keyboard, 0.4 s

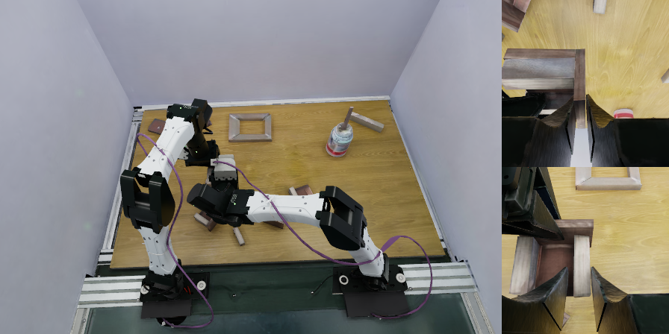R -94 805 462, -2 32 95, 100 0 2, 24. L -127 803 510, 10 100 -1, -2 2 100, 9. Camera 970, -2 85 53, 100 2 0

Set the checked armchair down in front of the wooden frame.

R> x17 L> f1 x5
